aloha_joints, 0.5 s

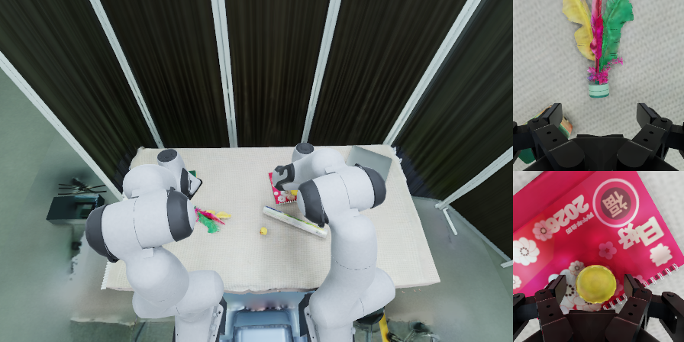R joints 22 25 -11 -129 11 154 -20, 528 -151 35, 0 0 -100, -38 -92 0, 67. L joints 11 1 2 -149 -1 150 83, 427 341 114, -1 0 -100, -90 44 0, 85. Camera -144 16 1227, 55 2 -84, 2 -100 -1
[0.184, 0.020, 0.028, -2.606, -0.009, 2.621, 1.456, 1.00, 0.385, 0.445, -0.184, -2.256, 0.186, 2.689, -0.341, 0.78]

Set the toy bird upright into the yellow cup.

[0.184, 0.020, 0.028, -2.606, -0.009, 2.621, 1.456, 0.99, 0.482, 0.186, -0.207, -2.402, 0.073, 2.581, -0.177, 0.79]
